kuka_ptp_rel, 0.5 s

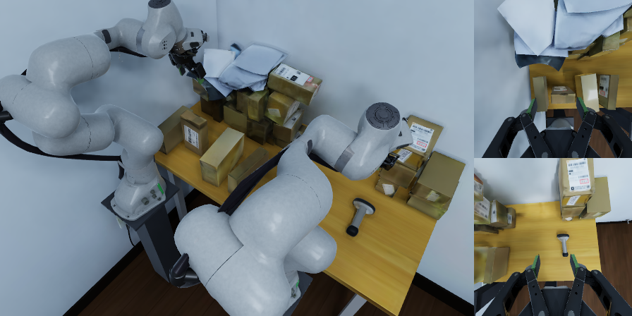R joints -4 -60 -11 -168 -4 135 -8, 356 -374 344, 48 2 -88, -1 -100 -3, 70. L joints 4 -54 1 -160 -1 122 6, 345 330 348, 30 1 -95, 0 -100 -1, 88. Camera -408 -445 1113, 52 39 -76, 60 -80 0

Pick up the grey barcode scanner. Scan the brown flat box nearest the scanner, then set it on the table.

R: PTP_REL {A1 -0.25, A2 7.79, A3 -3.53, A4 -3.29, A5 -1.16, A6 10.53, A7 -3.46}
R: GRIP(70.2)
L: PTP_REL {A1 -2.21, A2 8.69, A3 -4.81, A4 2.25, A5 -1.81, A6 -2.77, A7 -4.74}
